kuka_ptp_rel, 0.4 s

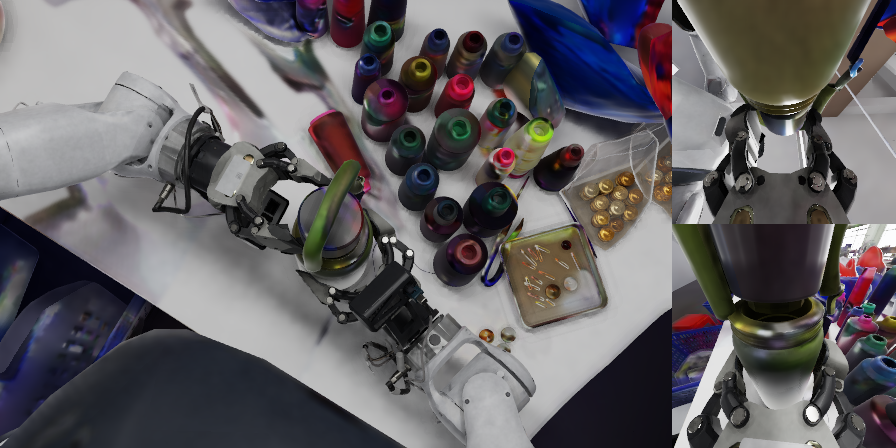R joints -80 -63 49 -93 -77 -35 -13, 325 69 117, 27 96 0, 96 -27 -1, 97. L joints 57 -39 -29 -86 -108 45 -58, 325 88 216, 3 -97 22, 100 3 0, 60. Camera 198 -12 1013, 16 9 -98, 50 -86 0

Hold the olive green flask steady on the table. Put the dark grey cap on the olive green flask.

R: PTP_REL {A1 0.01, A2 0.00, A3 -0.06, A4 -0.02, A5 0.00, A6 0.03, A7 0.01}
R: GRIP(76.4)
L: PTP_REL {A1 -2.47, A2 0.50, A3 4.00, A4 0.42, A5 -1.06, A6 -1.81, A7 -1.06}
L: GRIP(46.0)
